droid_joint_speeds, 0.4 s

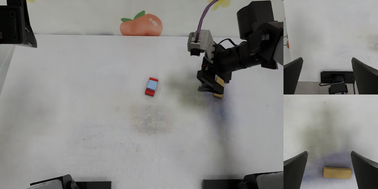R joints 4 95 63 -45 -35 -67, 319 -140 84, 15 58 -80, 96 -26 -1, 78. L joints 12 85 111 -87 6 11, 276 277 326, 50 1 -86, -1 -100 -1, 87. Camera 59 48 614, 36 -1 -93, -1 -100 1

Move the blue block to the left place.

[0.49, 0.07, 0.07, 0.22, 0.23, 0.51, 0.21, 0.00, 0.00, 0.00, 0.00, 0.00, 0.00, 0.00]
